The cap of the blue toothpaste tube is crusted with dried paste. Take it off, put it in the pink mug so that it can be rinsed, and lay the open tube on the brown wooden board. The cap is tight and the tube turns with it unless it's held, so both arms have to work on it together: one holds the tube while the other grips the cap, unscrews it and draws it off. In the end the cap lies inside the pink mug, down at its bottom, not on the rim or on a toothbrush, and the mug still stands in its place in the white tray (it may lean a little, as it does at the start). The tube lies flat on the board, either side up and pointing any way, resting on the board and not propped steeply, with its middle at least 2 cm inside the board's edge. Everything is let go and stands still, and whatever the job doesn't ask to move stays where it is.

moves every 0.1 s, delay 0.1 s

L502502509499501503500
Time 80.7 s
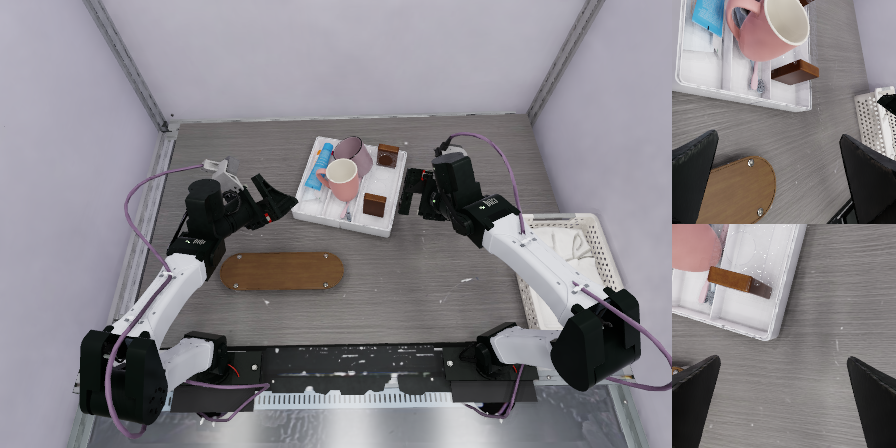C561 R541697376479568570597526503089 L464693371559533573565427480090

L505503518499502505500
L508505532498503510490
L511499542501505513490
L511494542503505513492
L511495542504506514491
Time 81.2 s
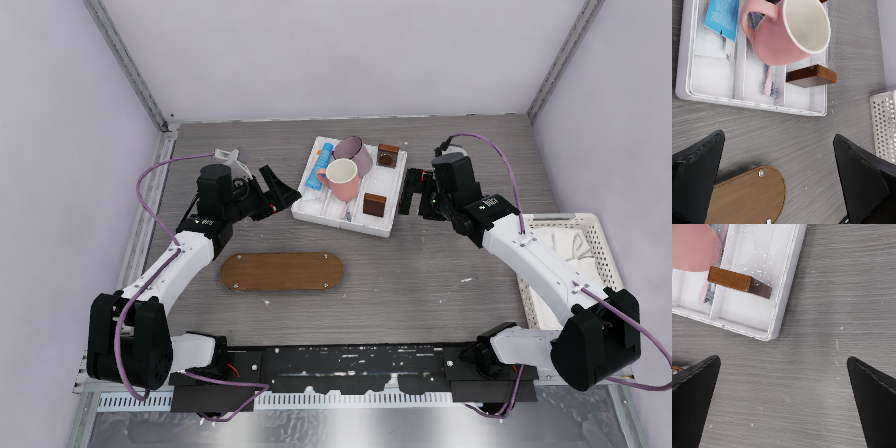C561 R541697376479568570597526503089 L466698380558542570570431484080

L510498541502506515491
L511500544501506516493
L511501545501506517491
L511503544500507517492
L510504543500507517494
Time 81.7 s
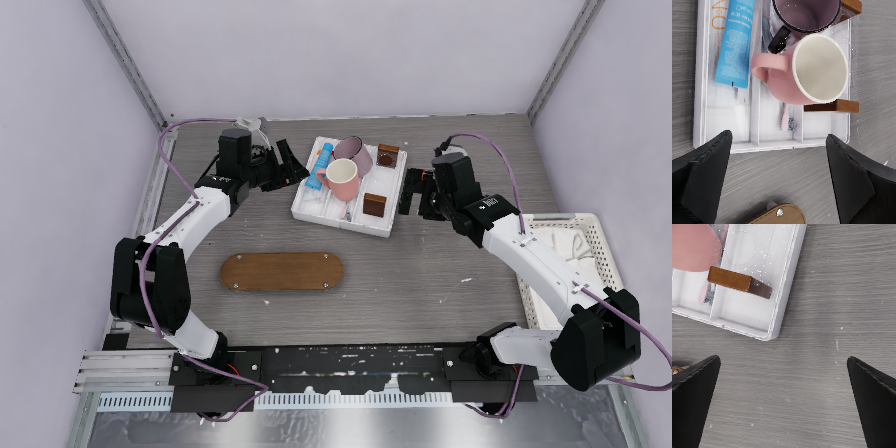C561 R541697376479568570597526503089 L470699397554552566579442480067

L510505543499507517491
L510506542499507518491
L510507540498507518494
L511508539498507518492
L510510538497507518492
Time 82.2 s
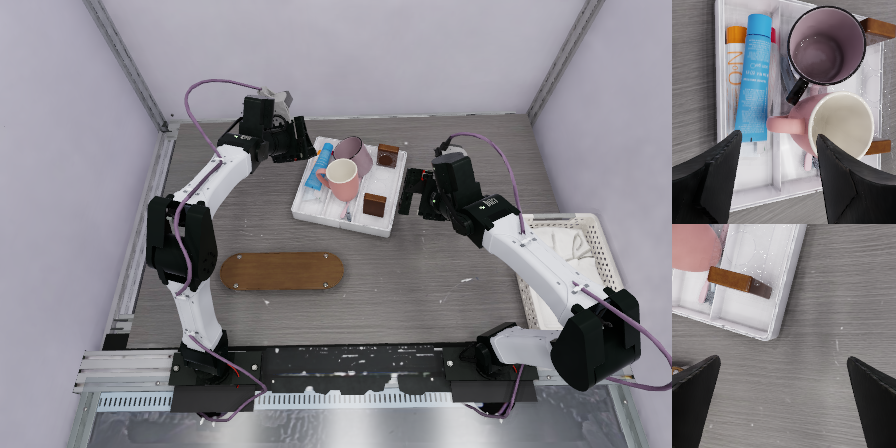C561 R541697376479568570597526503089 L475702416548562562587457476055

L509511534497507517494
L508516525496506516494
L507520515496506515495
L506520507496505513500
L506516505497505511500
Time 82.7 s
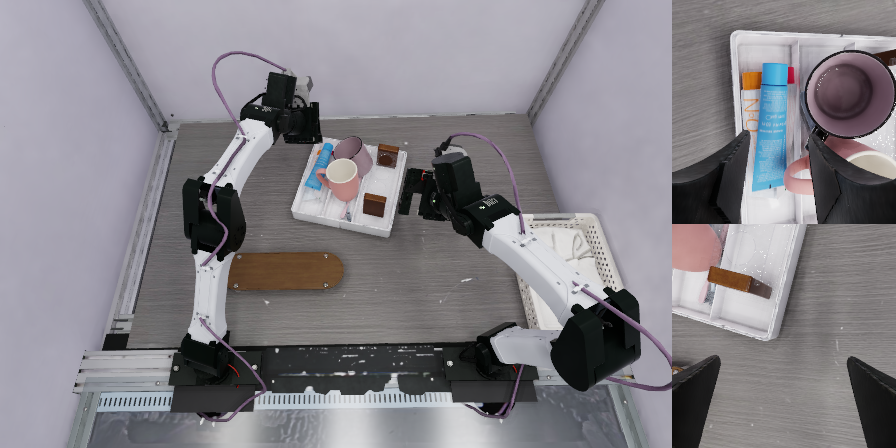C561 R541697376479568570597526503089 L480707430540571557591471472043

L504510503498504508500
L504506502499503506500
L503505500500503505500
L504504500500503504500
L506505500501503503500
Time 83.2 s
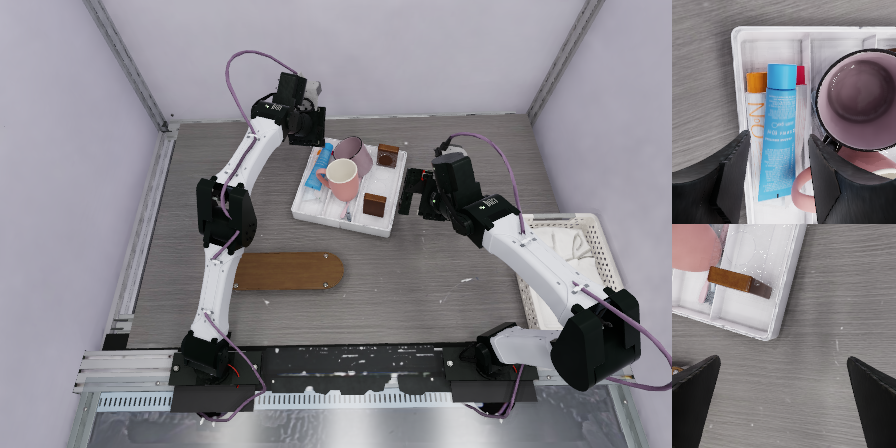C561 R541697376479568570597526503089 L481713431536576554593477470043

L507505501501503503500
L507506501501503503500
L506505502501502503500
L505503502501502502500
L504498502502502501500
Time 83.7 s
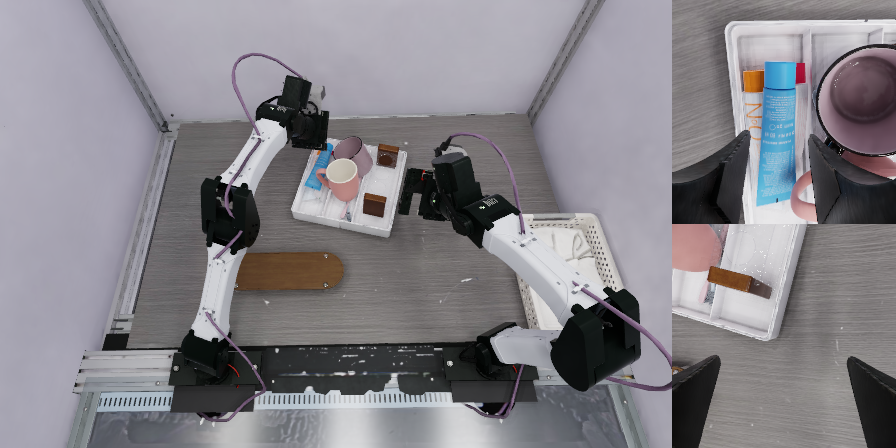C561 R541697376479568570597526503089 L482716431534578552593479470043

L503494502503502501500
L503493502503502501500
L503493502503502501500
L504493502503502501500
L504493502503502500500
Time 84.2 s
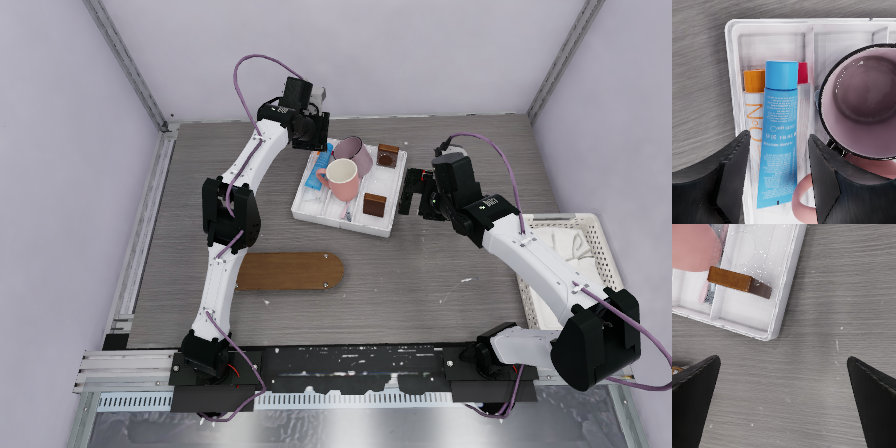C561 R541697376479568570597526503089 L482717431534579552593480470043

L504493502503502500500
L504493502503502500500
L504493502503502500500
L504493502503502500500
L504493502503502500500
L504493502503502500500
L504493502502502500500
L503493502
L501493502
L500495502
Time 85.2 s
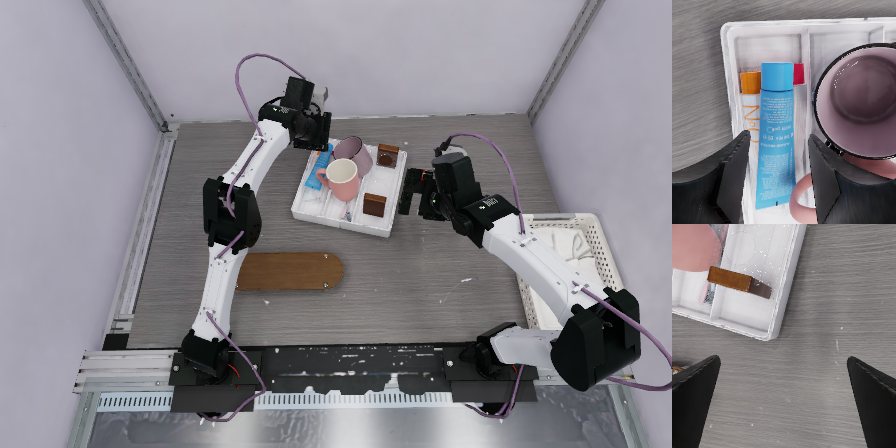C561 R541697376479568570597526503089 L483716431534578552593481468043

L500496502
L500496502
L500496502
L499498501
hold
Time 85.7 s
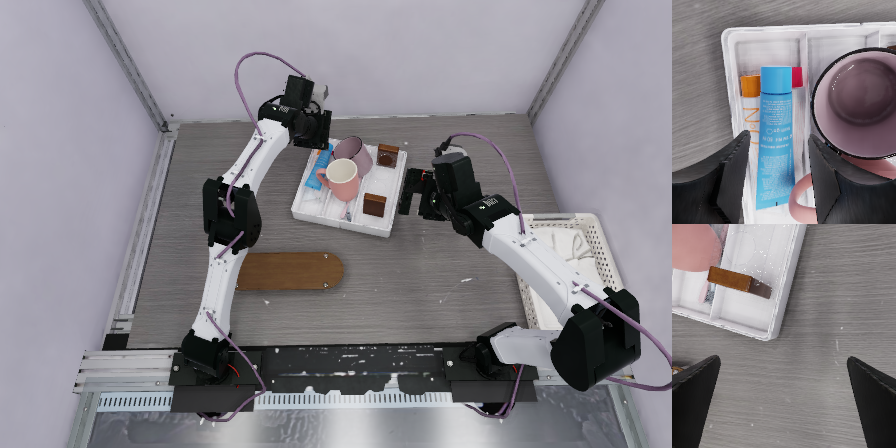C561 R541697376479568570597526503089 L483715431534577553593481468043

hold
L502508502
L504516504
L505525505
L506531506
L505530504
L503529503497500501500
L502526502497500501500
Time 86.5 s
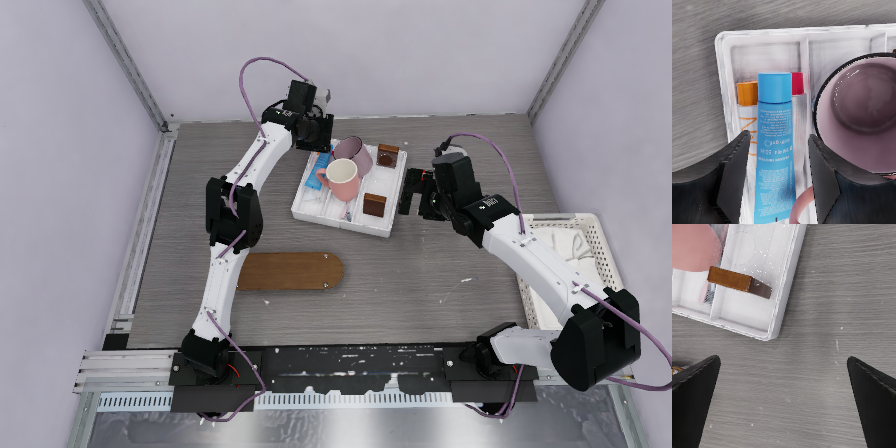C561 R541697376479568570597526503089 L484720432535577553592481467043

L501524502497500501500
L501517503
L502513503499500500500
L502511503499500500500
L502512503
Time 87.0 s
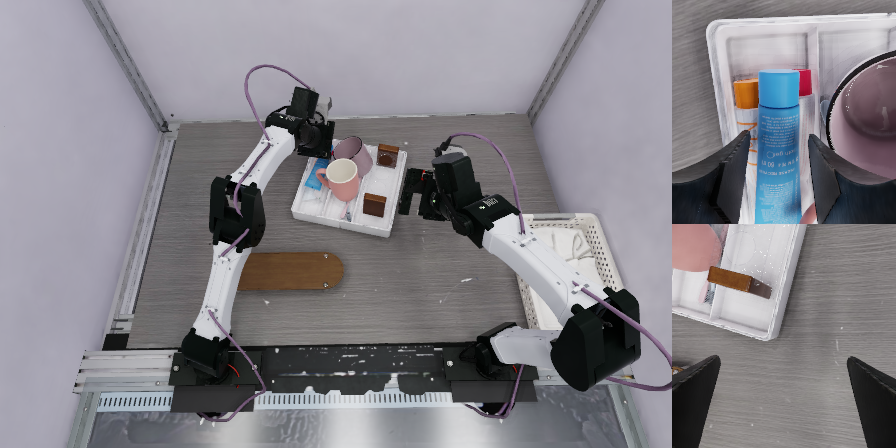C561 R541697376479568570597526503089 L484726432534580550593481468043

L502513504498500500500
L502511503
L502509503
L500508498
L500506498
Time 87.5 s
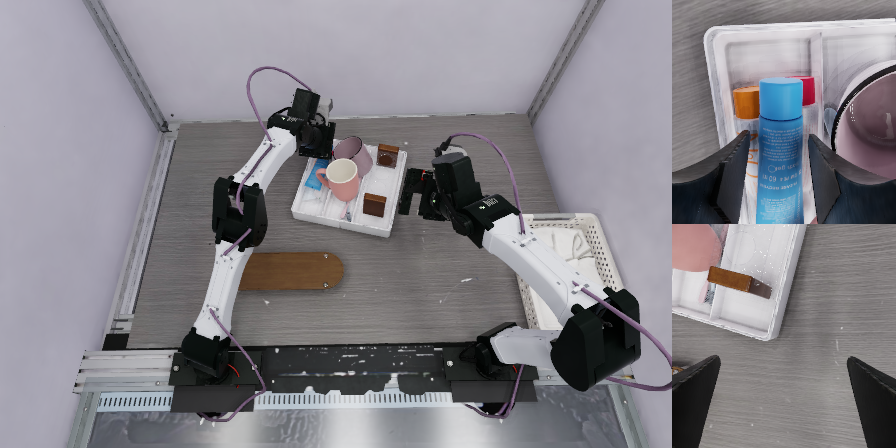C561 R541697376479568570597526503089 L485729433534580550593481468043

L500506498
L500506498
L500506498
L500506498
L500506498
L500505498
L500505498
L500505498
L500505498
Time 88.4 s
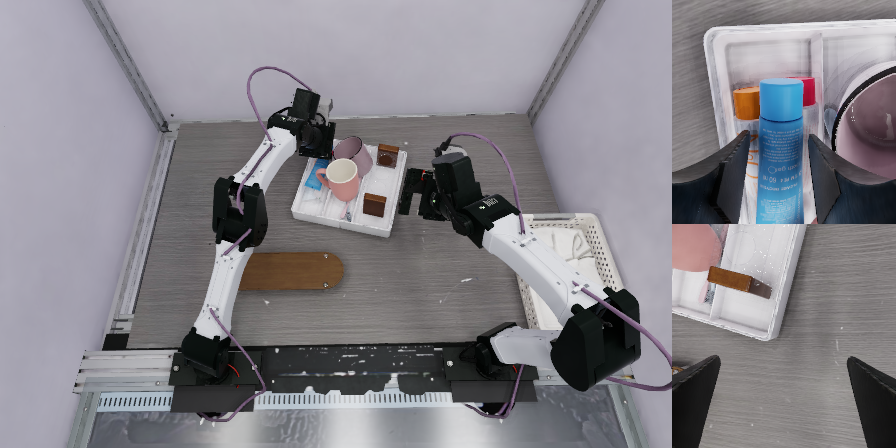C561 R541697376479568570597526503089 L485729433534580550593481468043

L500505498
L500505498
L500505498
L500505497
L500505497
L500505497
L500505497
L499505497
L499505498
L500505498
L500505497
L500505498
L500505498
L500505497499500500460
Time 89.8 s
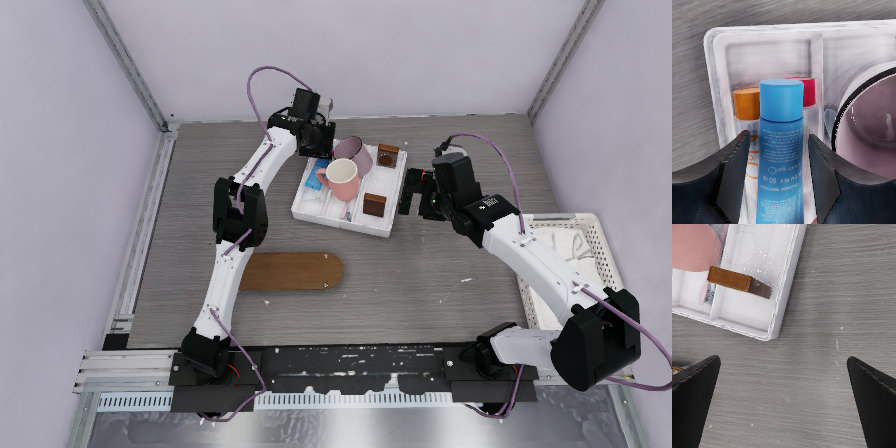C561 R541697376479568570597526503089 L485729433534580550593481468043

L500505497499500500460
L500505497498500500470
L500506496498500500470
L500506496498500500470
R498498500498499503500 L498498497499501500490
R496497500495499505500 L496490498500503499490
R493493501491497511495 L493480499503506498490
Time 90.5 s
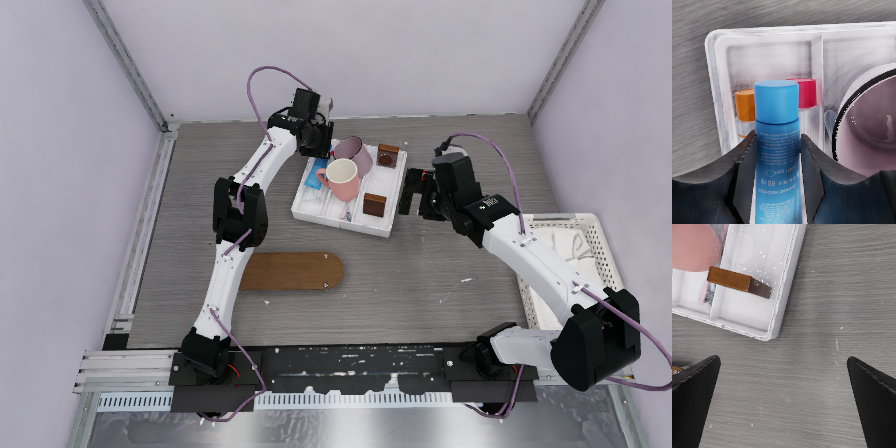C561 R541697376479569569596526503089 L485729434534580550593482468031

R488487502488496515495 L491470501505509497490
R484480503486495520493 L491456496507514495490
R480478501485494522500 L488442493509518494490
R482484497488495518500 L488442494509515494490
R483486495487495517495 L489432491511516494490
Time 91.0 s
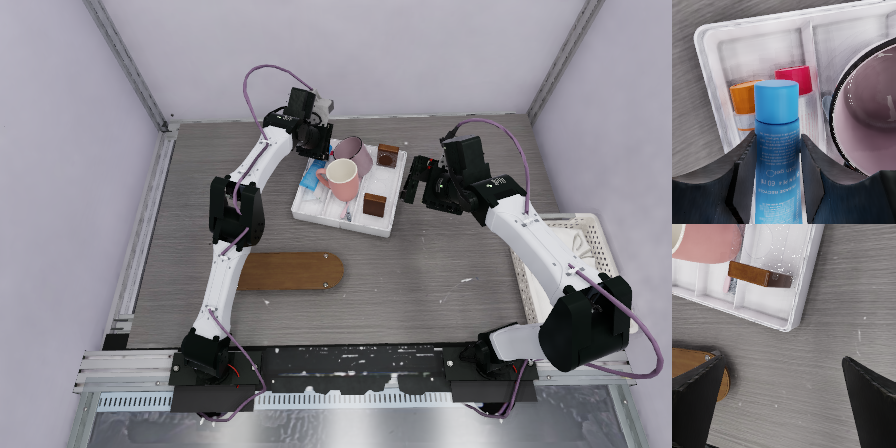C561 R540695378466574558591542500082 L483727432540579546588481456031

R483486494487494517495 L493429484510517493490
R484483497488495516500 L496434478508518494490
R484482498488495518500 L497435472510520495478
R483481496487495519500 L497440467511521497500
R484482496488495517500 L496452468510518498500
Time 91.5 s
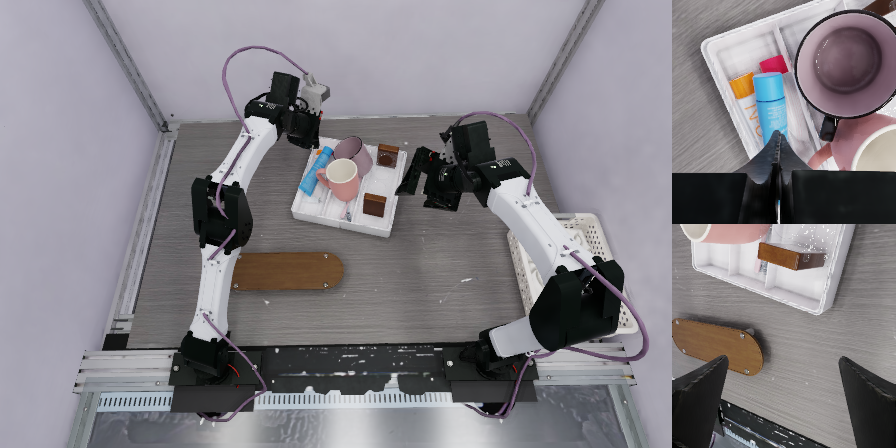C561 R536694378451575545583556496077 L481710427552573544577481439000

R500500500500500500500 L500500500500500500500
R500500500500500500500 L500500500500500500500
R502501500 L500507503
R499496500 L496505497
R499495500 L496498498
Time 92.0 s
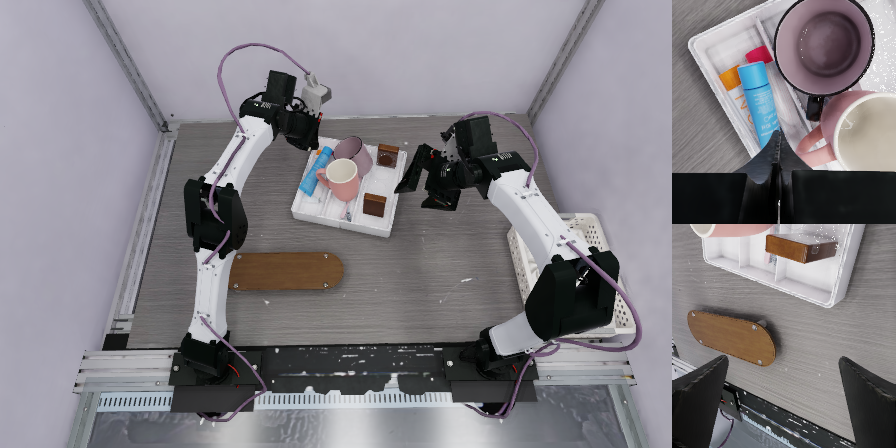C561 R536694379447575541579560492077 L481707424555572542573483433000

R499495500 L496497498
R499495501 L497501500499496501521
R499495501 L497503503499494501521
R499495500 L497509508499489503540
R499495500 L499514511498486503523
R499495500 L501514511498487503516
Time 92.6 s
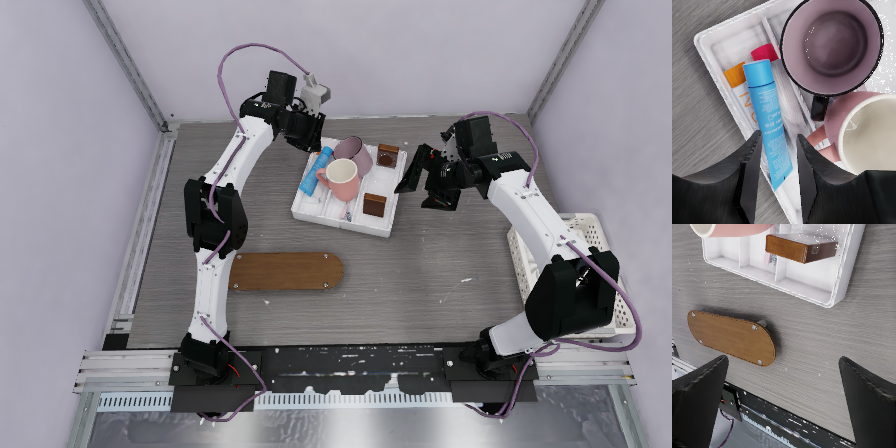C561 R536694379447575541579560492077 L481708424552574543576484436034

R499495500 L502513513499487502500
R499495500 L501505515501488502500
R499495501 L500499516503488501500
R499495501 L500496516503489501500
R499495501 L500497512503491501500
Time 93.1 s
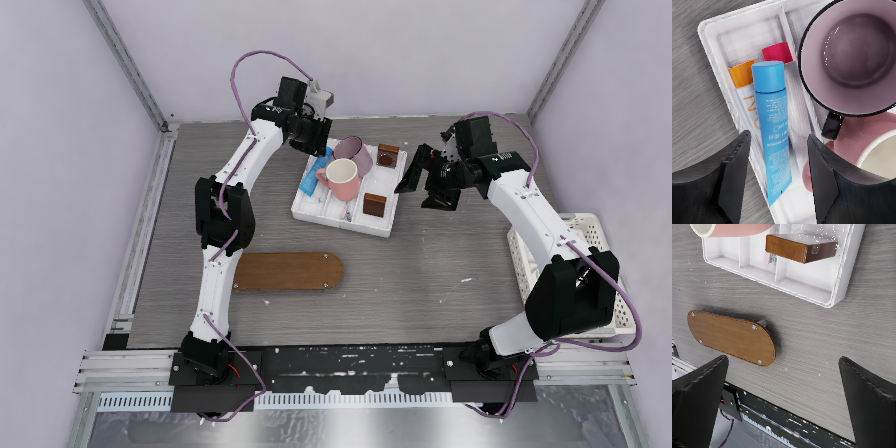C561 R536694379447575541579560492077 L482715426543578546583486446042

R499495501 L500498512502491501500
R499495501 L500501509501491501500
R499495500 L500501510501492501500
R499495500 L500500506501493500500
R499495501 L499498504501495500500
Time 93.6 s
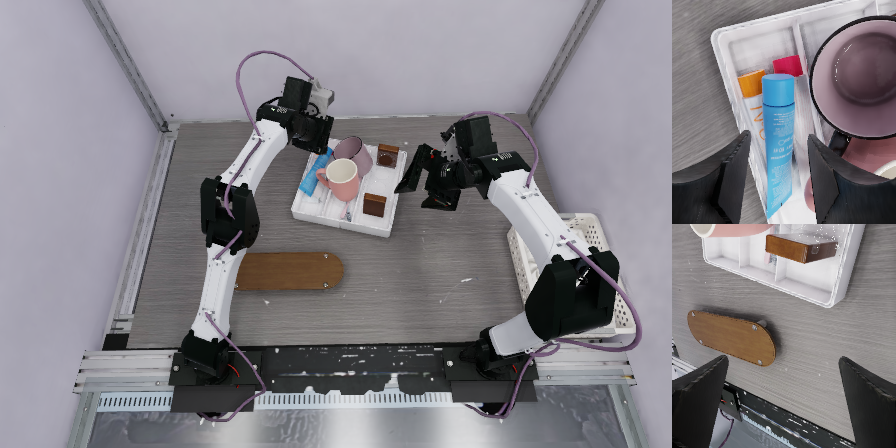C561 R536694379447575541579560492077 L482716430538578550587488452042

R499495500 L499496503501496500500
R499495500 L499495502501497499500
R499495501 L499495502501497499500
R499495501 L500495502501497499500
R499495500 L500495502501497499500
R499495500 L499495502501497499500
R499495500 L499495502501497499500
R499495501 L500495502
R499495501 L500495502
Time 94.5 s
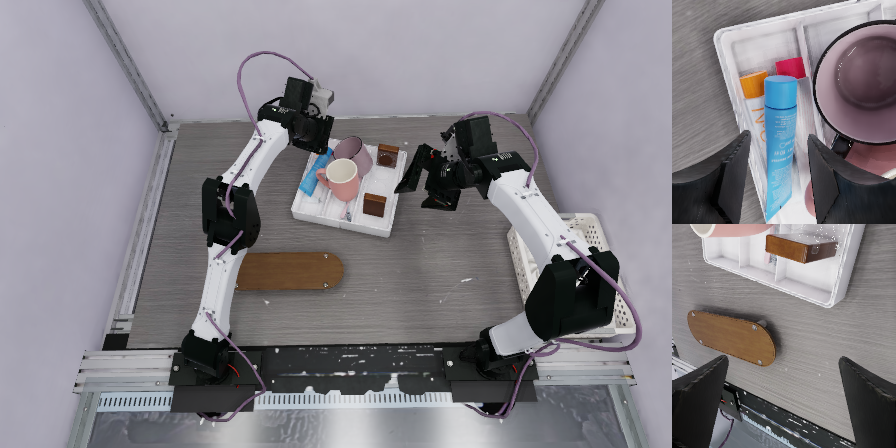C561 R536694379447574541579561493077 L482717430537578550588488453042

R499495501 L499495502
R499495501 L499495502
R499495501 L500495502
R500495501 L499495502
R499495500 L499495502
R499496501 L499495502
R499496501 L500495502
R499497501 L500495502
R499497501 L499495502
R499497501 L500495502
R499497501 L499495502
R499497501 L499495502
R500497501 L499495502
R499497501 L499495502
R499498501 L501504501500498500500
R499498501 L502512500498498501500
R500498501 L503520500497498502500
R500498501 L503526500495498503500
R499498501 L502521500496498502500
R499498501 L500514501498498502500
